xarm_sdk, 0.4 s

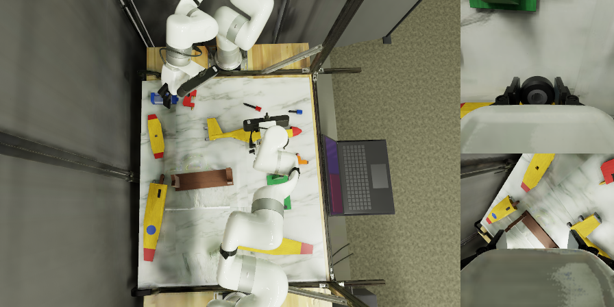R 194 -243 265, 18 50 -85, -61 -62 -49, 89. L -139 -78 72, 0 0 -100, 100 9 0, 44. Camera 16 134 1284, -1 -17 -98, -100 3 0
right.set_servo_cartesian([193.9, -243.2, 265.5, -149.8, 11.1, -38.6])
right.set_gripper_position(850)
left.set_servo_cartesian([-138.7, -77.8, 72.1, 179.9, 0.3, 95.4])
left.set_gripper_position(417)

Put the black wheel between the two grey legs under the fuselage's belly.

left.set_servo_cartesian([-139.8, -79.2, 60.3, 179.8, 0.3, 95.3])
left.set_gripper_position(0)
